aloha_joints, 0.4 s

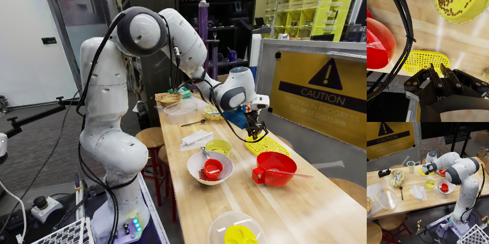R joints 25 8 -25 -132 3 159 2, 605 -3 74, 33 -3 -95, 8 100 0, 28. Camera -4 -505 551, 39 79 -47, 88 -47 -6
[0.437, 0.132, -0.431, -2.302, 0.059, 2.775, 0.037, 0.32]

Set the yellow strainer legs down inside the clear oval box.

[0.465, 0.238, -0.435, -2.282, 0.053, 2.851, 0.171, 0.33]
